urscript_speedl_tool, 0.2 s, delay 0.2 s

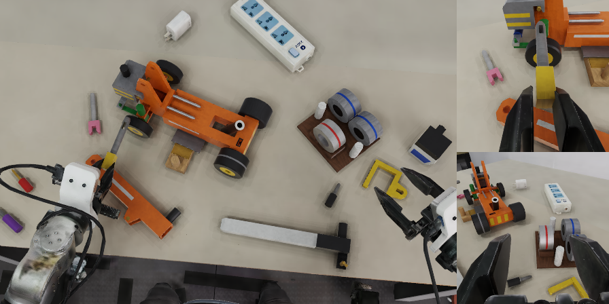R 243 775 211, -60 20 78, 79 0 61, 48. L -199 853 262, 28 44 85, 94 8 -34, 14. Camera 935, 0 95 32, 100 0 0

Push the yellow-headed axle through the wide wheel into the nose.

speedl(in_tool([0.000, 0.000, 0.000, 0.00, 0.00, 0.00]), a=5) # right
rq_move(105) # right
speedl(in_tool([-0.037, 0.228, -0.009, -0.19, -0.05, 0.00]), a=5) # left
rq_move(255) # left
